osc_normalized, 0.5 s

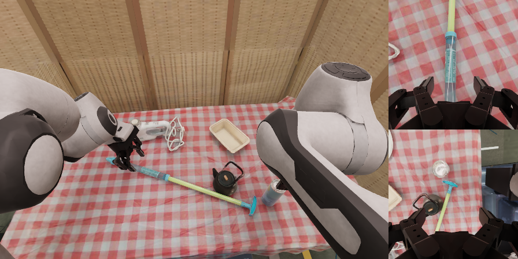R 332 -255 313, 2 2 -100, -100 3 -2, 85. L 493 201 97, -12 -38 -92, -95 30 0, 65. Camera 39 -28 834, 65 0 -76, 1 -100 0

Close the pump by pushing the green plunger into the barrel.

[0.000, 0.000, 0.000, 0.000, 0.000, 0.000, -1.00, 0.030, -0.007, -0.038, -0.021, 0.005, -0.016, -0.53]
